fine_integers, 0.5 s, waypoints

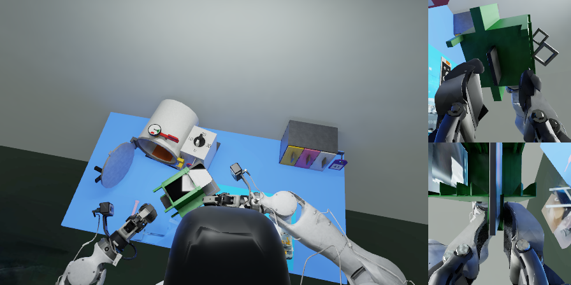R 358 37 245, 8 99 -12, 8 -12 -99, 14. L 319 211 251, 78 -63 4, -13 -11 99, 32. Camera 64 4 1167, 48 2 -87, 5 -100 1
35833,3747,24490,-16906,-35,-1304,1399,31924,21053,25142,14939,5619,8345,3156

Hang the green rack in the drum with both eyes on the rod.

36067,3776,24794,-16805,-36,-1361,0,30406,19375,23942,13100,7005,7317,3212
